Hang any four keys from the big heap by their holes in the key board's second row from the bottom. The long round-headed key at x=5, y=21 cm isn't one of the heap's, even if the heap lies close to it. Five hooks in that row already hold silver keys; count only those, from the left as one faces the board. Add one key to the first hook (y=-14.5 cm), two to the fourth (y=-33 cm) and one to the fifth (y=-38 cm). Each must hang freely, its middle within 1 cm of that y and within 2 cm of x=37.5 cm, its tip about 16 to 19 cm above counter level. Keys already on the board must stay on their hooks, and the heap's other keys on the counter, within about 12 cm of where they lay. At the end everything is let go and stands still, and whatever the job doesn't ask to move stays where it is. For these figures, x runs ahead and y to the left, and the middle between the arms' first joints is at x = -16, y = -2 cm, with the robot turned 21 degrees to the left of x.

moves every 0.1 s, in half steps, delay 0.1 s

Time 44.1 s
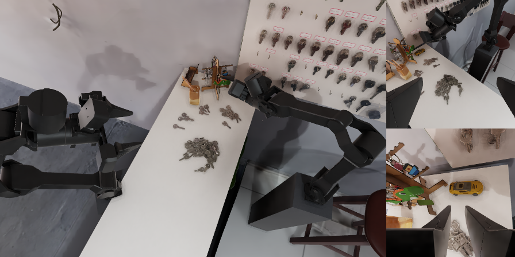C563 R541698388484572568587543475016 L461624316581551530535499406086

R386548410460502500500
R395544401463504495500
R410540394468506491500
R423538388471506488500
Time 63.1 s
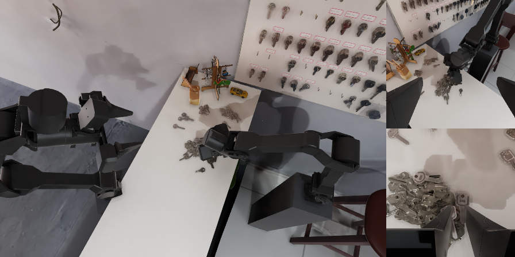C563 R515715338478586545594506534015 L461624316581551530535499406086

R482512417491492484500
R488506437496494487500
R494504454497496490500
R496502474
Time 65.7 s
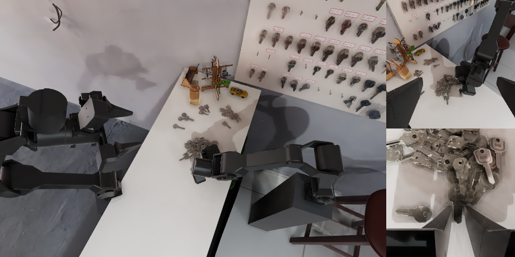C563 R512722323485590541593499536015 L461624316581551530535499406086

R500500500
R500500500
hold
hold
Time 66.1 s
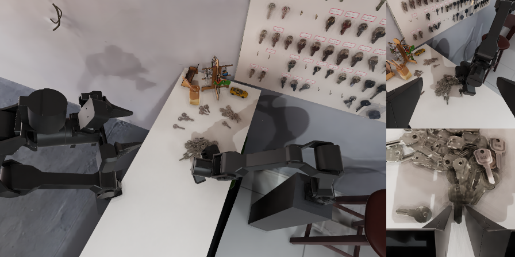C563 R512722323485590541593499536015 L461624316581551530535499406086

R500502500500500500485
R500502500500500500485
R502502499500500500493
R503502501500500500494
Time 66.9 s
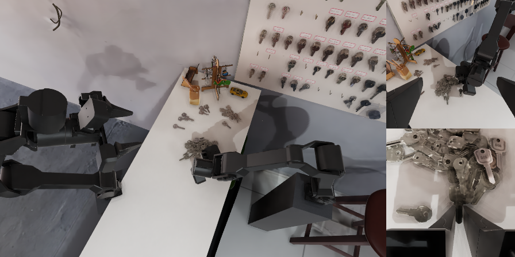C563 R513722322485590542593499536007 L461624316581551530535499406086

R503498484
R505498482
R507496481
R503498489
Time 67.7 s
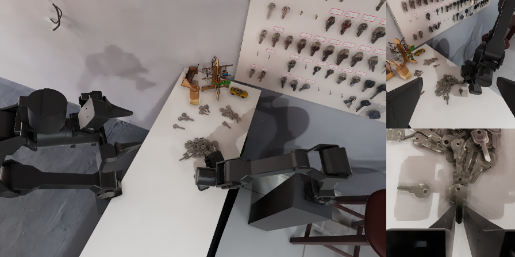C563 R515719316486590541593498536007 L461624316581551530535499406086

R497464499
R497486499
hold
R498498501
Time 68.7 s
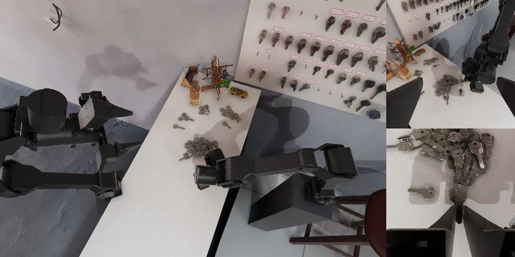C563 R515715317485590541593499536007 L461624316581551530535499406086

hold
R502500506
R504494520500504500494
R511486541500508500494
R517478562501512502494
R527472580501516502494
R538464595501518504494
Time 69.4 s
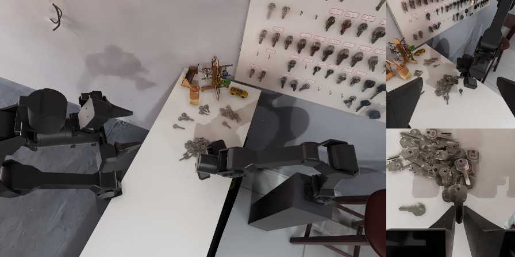C563 R518711328488590543596500528007 L461624316581551530535499406086

R553460607501520504494
R565454614503524503494
R583452618503526503494
R600448619503528503494
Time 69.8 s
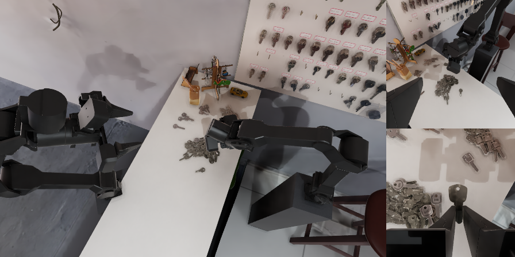C563 R531702351493589546599502512007 L461624316581551530535499406086

R616448616505528503494
R630444606507530502494
R643442593507532502494
R655442579508532500494
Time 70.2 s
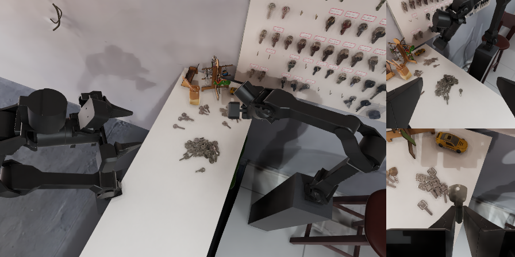C563 R557691373501587550599504491007 L461624316581551530535499406086

R662444562508532500494
R666444546510530497494
R664444528510530497494
R660448510509530495494
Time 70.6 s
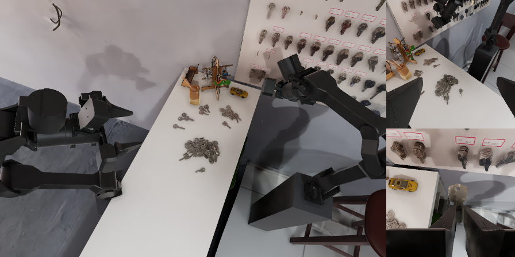C563 R590680383514583554595503470007 L461624316581551530535499406086

R653452494507530496494
R641454483506528494494
R626458473506524494494
R611462465506522494494
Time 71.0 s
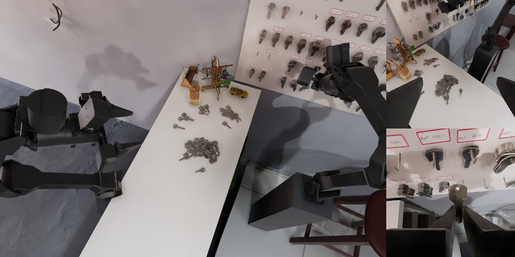C563 R622670379529579553586502450007 L461624316581551530535499406086

R595468462505520494494
R579474465504518492494
R561478468503514495494
R543484476501510497494
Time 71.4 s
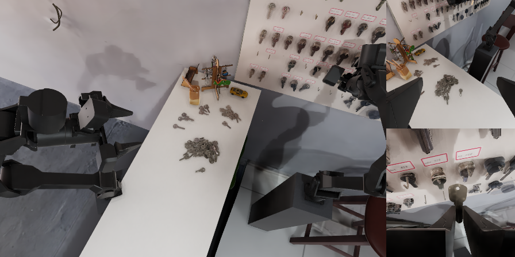C563 R636665373538577552580500441007 L461624316581551530535499406086

R523490486
R507496496
hold
hold
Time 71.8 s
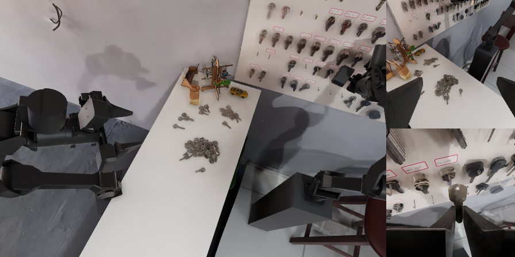C563 R639664372539577551579500439007 L461624316581551530535499406086

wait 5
R501500502
R502500508502502499494
R502502508
R503502510501504502494
R502504508
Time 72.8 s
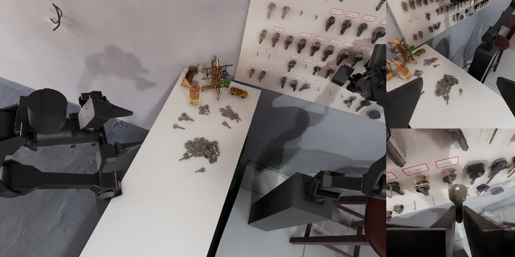C563 R639664373539576551579501438007 L461624316581551530535499406086

R503502510
R503504510503502501494
R503502510
R502502508503502501494
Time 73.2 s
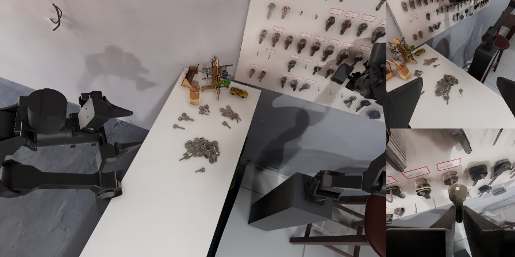C563 R639665375539576552578502437007 L461624316581551530535499406086

R501504510501504502494
R503504510
R502502508
R502504506
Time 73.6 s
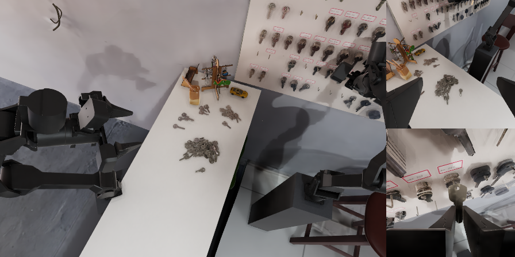C563 R639665376539577551577503436007 L461624316581551530535499406086

R502508506
R502508506
R502510506
R501508504
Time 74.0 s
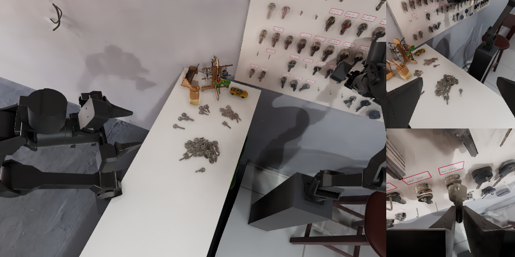C563 R640667377539576551577504436007 L461624316581551530535499406086

R501508502
hold
hold
hold
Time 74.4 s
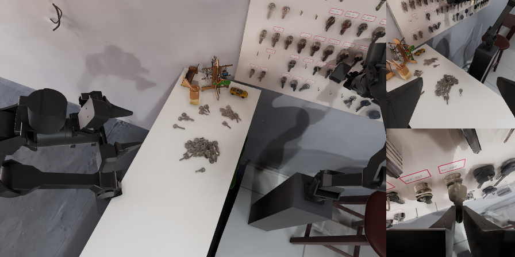C563 R640667377539577551577503436007 L461624316581551530535499406086

hold
R502502499503496495494
R503506497503490489494
R503504497501492489494
R502504499506496492494
R503504501514498491494
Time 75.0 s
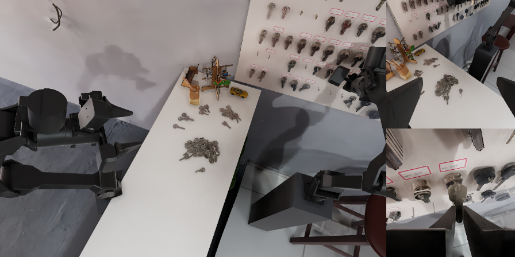C563 R640669377541573554580500440007 L461624316581551530535499406086

R500508500515498489494
R500506500513498489494
R503506501515496489494
R503506501517496488494
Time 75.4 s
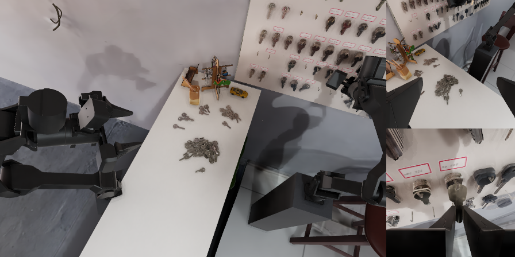C563 R640670377545563563581500442007 L461624316581551530535499406086

R503506501519496488494
R501504502515498489494
R500506500515498489494
R503506501517498488494
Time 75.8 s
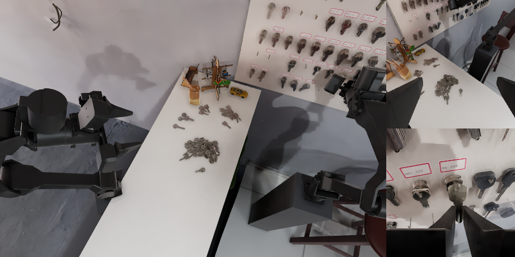C563 R641671377549550572583500444007 L461624316581551530535499406086

R503506501520496485494
R503504501513498489494
R503504501513498489494
R503504503519496488494
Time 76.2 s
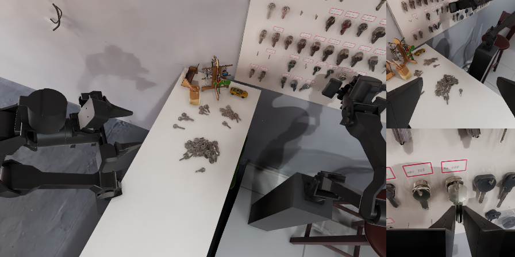C563 R641672378551539577584500445007 L461624316581551530535499406086

R503508503519496488494
R501506504519496488494
R501504504519496488494
R503504503519496488494
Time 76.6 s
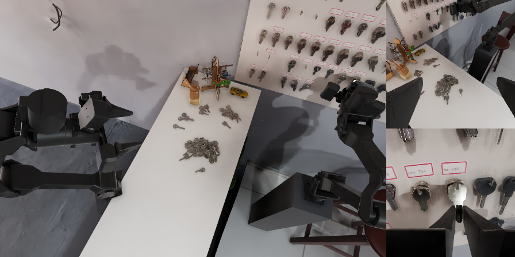C563 R642673378551523583585500447007 L461624316581551530535499406086

R504506505518498490494
R504506507518498490494
R504504507519496488494
R501502504514498491494
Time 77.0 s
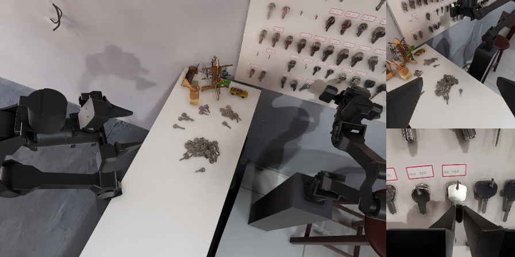C563 R643674380551507586586500449007 L461624316581551530535499406086

R501504504514498491494
R502500508518496490494
R504504505519496488494
R503502503514498491494
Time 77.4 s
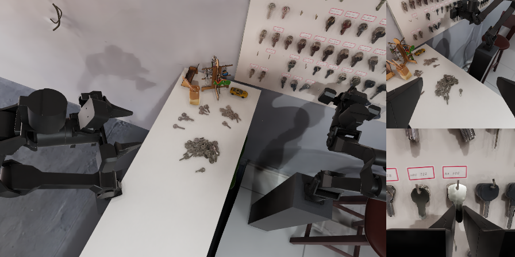C563 R643674381549494587587500451007 L461624316581551530535499406086

R503500501507500496494
hold
hold
hold
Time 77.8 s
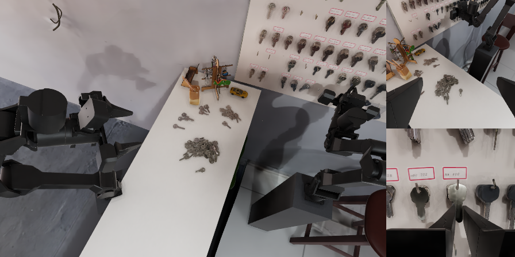C563 R643675381549491587587500451007 L461624316581551530535499406086

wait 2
R500500500500500500524
R500500500500500500524
R500500500500500500520
hold
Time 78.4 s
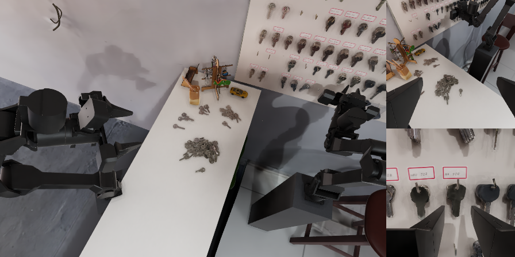C563 R643675381549491587587500451032 L461624316581551530535499406086

hold
hold
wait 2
R496498495
R494496487
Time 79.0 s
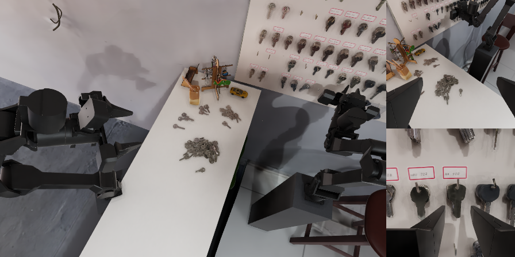C563 R643675381549491587587500451030 L461624316581551530535499406086

R488478468
R481462454
R476456445
R476456445
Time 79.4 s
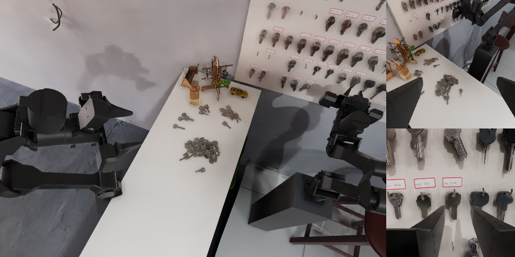C563 R640668373549491587587500451030 L461624316581551530535499406086

R487474466
R497492490
R500498500
hold
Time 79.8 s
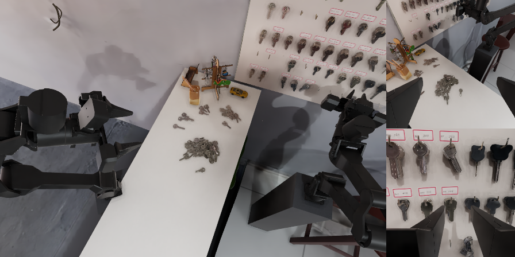C563 R638665368549491587587500451030 L461624316581551530535499406086

hold
hold
hold
hold
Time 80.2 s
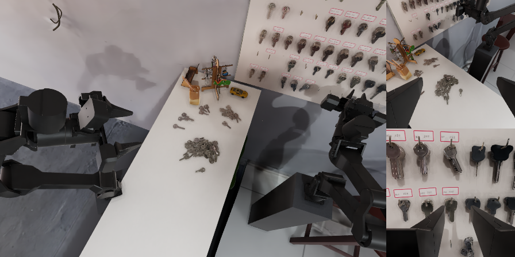C563 R638665369549491587587500451030 L461624316581551530535499406086

hold
hold
hold
hold
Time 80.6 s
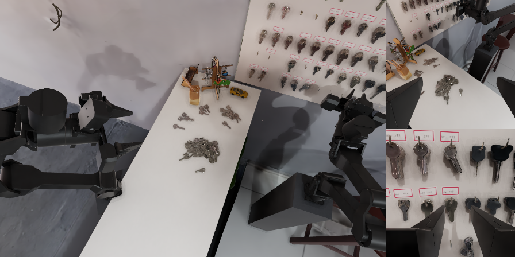C563 R638665369549491587587500451030 L461624316581551530535499406086

hold
hold
hold
hold
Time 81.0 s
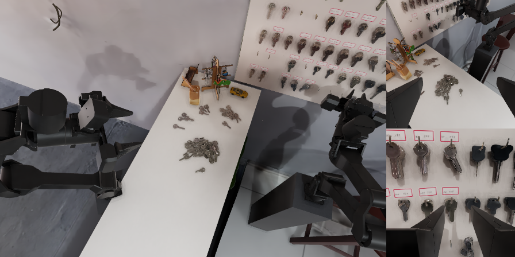C563 R638665369549491587587500451030 L461624316581551530535499406086

hold
hold
hold
hold
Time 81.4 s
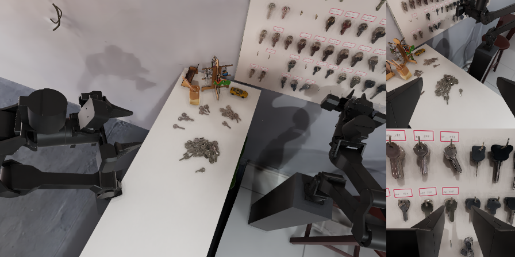C563 R638665369549491587587500451030 L461624316581551530535499406086

done
